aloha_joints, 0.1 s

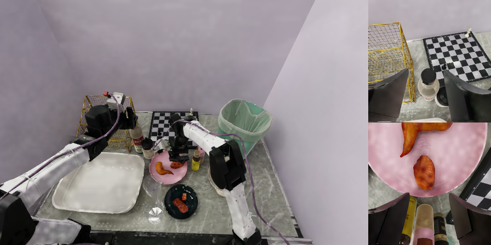R joints 33 128 112 -68 -18 -76, 368 -42 75, -8 31 -95, 94 34 3, 70. L joints -17 79 62 7 -6 -1, 441 190 285, 97 -19 -18, -19 -98 0, 61. Camera -99 -64 803, 70 0 -71, 3 -100 2
[-0.301, 1.386, 1.075, 0.120, -0.110, -0.013, 0.72, 0.573, 2.228, 1.949, -1.187, -0.319, -1.327, 0.82]

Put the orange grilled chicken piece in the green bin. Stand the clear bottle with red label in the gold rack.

[-0.301, 1.383, 1.072, 0.123, -0.112, -0.013, 0.72, 0.583, 2.236, 1.945, -1.210, -0.345, -1.343, 0.80]
